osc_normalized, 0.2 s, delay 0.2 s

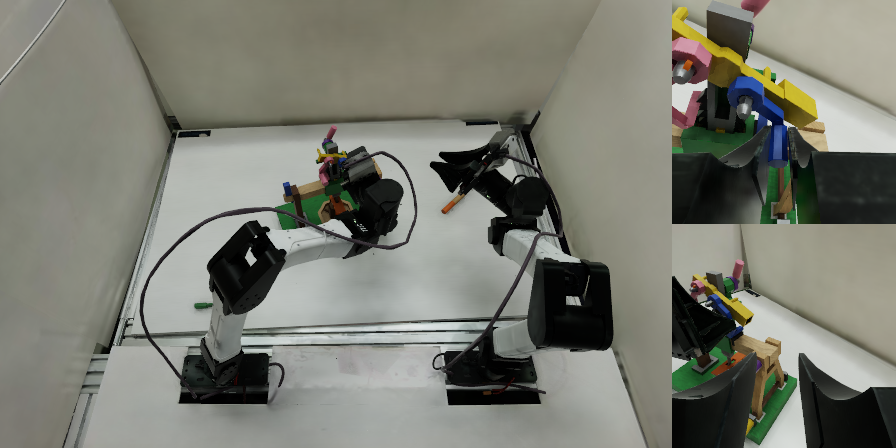R 378 -193 305, 63 74 24, 76 -65 0, 33. L 410 -10 239, 95 32 -3, 31 -90 31, 14. Camera -191 23 964, 53 2 -85, -1 -100 -3

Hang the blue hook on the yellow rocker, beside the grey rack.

[0.000, 0.000, 0.000, 0.000, 0.000, 0.000, 0.25, 0.000, 0.000, 0.000, 0.000, 0.000, 0.000, 1.00]
